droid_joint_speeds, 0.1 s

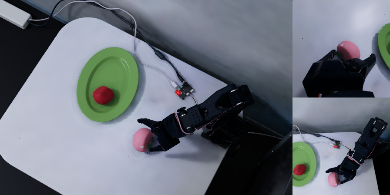R joints -50 -39 66 26 284, 132 149 56, 40 46 -79, 85 -50 14, 74. Camera -6 416 1382, 15 -27 -95, -88 -48 0

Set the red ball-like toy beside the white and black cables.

[0.33, 0.41, -1.69, 1.17, -0.09, 0.35]
